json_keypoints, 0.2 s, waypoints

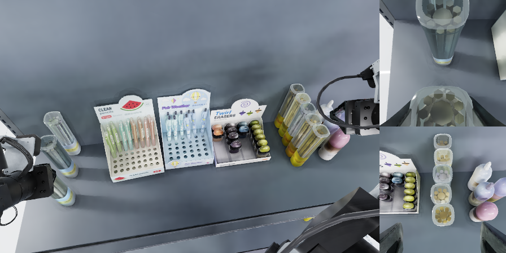R 260 -442 278, 68 2 -73, -2 -100 -4, 68. L 282 265 163, 60 2 -80, 0 -100 -2, 42. Camera -25 -35 708, 58 -10 -81, -17 -99 0
{"right": {"points": [177.6, -443.4, 365.4, 260.4, -397.4, 279.6, 259.0, -485.6, 276.4]}, "left": {"points": [209.9, 263.4, 258.4, 282.2, 234.4, 162.1, 282.4, 296.0, 163.3]}}

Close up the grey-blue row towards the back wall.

{"right": {"points": [177.6, -443.2, 365.3, 260.5, -397.3, 279.5, 258.9, -485.7, 276.3]}, "left": {"points": [210.0, 263.3, 262.1, 282.3, 255.0, 166.1, 282.4, 275.0, 166.6]}}
